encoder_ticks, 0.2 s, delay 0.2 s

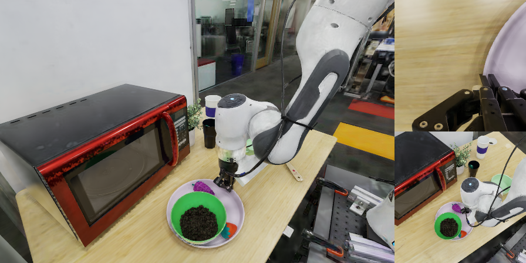R joints 7 19 10 -138 -22 154 50, 454 137 29, -2 -11 -99, 26 96 -11, 6. Camera 273 581 554, 50 -69 -53, -81 -58 0
2129,2270,2156,476,1797,3804,2612,6

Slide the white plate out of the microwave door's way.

2068,2212,2131,377,1789,3859,2537,0
